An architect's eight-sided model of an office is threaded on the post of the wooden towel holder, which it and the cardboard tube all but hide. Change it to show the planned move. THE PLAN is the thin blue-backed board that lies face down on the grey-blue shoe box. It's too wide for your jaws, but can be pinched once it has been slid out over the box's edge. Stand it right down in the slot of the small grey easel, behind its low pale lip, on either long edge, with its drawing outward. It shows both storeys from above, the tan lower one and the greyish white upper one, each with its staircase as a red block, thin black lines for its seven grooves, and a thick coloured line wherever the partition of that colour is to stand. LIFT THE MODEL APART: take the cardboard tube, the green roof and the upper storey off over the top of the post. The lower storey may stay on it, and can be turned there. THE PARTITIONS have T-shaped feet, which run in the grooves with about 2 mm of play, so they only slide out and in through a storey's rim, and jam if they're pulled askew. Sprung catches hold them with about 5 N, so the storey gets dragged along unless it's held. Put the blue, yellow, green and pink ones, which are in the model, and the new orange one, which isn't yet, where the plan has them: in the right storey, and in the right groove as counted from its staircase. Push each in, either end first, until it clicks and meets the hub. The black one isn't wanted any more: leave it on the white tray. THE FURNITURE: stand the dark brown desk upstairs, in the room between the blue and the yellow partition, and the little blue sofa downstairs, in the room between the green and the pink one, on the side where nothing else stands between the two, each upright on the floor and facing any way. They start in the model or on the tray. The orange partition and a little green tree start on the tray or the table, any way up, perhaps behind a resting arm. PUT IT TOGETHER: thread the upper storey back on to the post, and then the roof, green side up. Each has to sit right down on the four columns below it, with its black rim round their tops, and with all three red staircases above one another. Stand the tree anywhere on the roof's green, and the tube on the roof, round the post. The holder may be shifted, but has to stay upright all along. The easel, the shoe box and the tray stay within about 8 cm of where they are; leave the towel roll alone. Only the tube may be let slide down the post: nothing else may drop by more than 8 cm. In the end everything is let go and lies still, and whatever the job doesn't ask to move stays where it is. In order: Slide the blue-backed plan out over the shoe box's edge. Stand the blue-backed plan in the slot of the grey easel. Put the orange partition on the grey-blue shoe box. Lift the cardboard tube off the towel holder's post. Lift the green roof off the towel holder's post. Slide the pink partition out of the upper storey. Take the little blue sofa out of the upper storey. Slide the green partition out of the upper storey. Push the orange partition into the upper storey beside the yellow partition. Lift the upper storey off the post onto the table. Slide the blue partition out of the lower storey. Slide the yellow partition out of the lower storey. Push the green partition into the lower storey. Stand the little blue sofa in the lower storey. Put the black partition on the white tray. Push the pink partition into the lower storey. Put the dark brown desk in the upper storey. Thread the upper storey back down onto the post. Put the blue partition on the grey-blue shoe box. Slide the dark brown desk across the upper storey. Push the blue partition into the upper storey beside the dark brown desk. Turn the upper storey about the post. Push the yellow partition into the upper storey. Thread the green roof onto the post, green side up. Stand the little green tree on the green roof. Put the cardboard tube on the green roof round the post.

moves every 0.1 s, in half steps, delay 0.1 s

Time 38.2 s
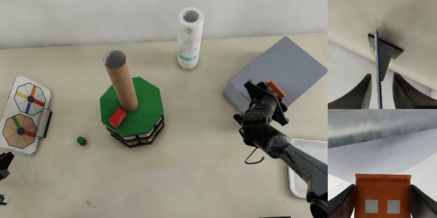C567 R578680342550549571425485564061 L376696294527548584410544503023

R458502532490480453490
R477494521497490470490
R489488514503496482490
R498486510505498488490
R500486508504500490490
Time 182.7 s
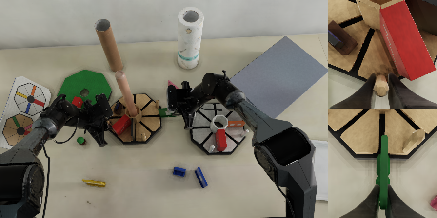C567 R507704333453588500497499600006 L452703322537592516541499409012

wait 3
R500502500
R498504500
R498508500
R498510500
R496512500
R496512500
R492510500
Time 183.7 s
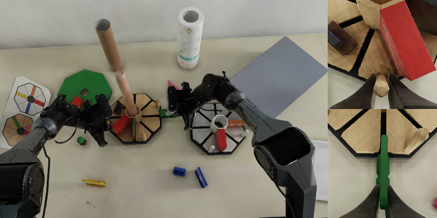C567 R507704332453588500497499600006 L452703322537592516541499409012

R490508498
R480508497498500500500
R470506497
R460504498
R454504498
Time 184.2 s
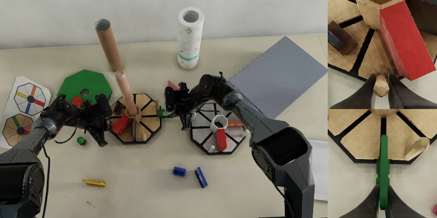C567 R503705332452588500497499600006 L452703322537592516541499409012

R450502500
R450502500
R452500500
R450500500
R458500498
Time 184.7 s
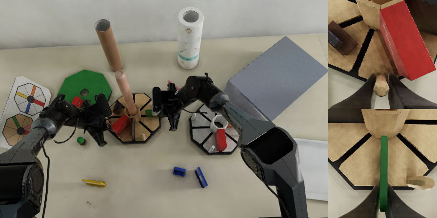C567 R493705332452588500497499600006 L452703322537592516541499409012

R468500499
R482502499
R490502500
R492500500
R492500498
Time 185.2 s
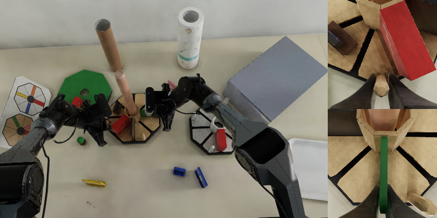C567 R490705332452588499498499600006 L452703322537592516542499409012

R492500500
R492500498
R494500498
R494500498
R494500498
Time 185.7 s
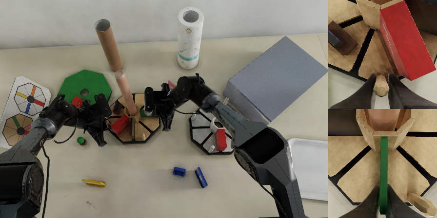C567 R490705332453589499497499600006 L452703322537592516542499409012

R494500498
R494500498
R494500498
R496500498
R496500498
R496500498
R496500498
R496500498
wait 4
R498500500500500502514
R498500500500500502511
R504498502
R521498515 L492500502
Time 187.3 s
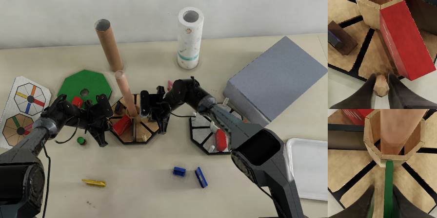C567 R486706329452588498496499600017 L453703322537592515540499408012

R523498515 L492500504
R521498513 L492500502
R522488509 L496500502
R520480503 L496500502
R530454499 L496500502
